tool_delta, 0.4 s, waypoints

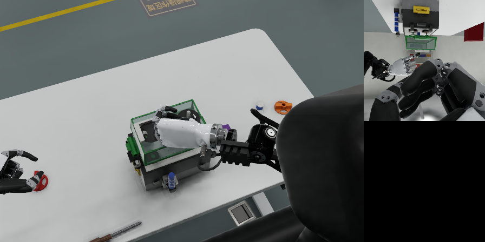R -30 762 515, -23 75 62, -93 2 -37, 28, tips -68 113 186, -76 166 204, -73 119 151, -92 124 140, -112 129 130. L -320 725 368, 81 28 51, -53 1 85, 32, tips 49 112 185, 52 180 196, 53 126 143, 74 131 135, 94 134 126. Camera 968, 0 83 56, 100 0 0

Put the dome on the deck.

R502501502500499501472i500500500 L500500500500500501504t500501500i500499500
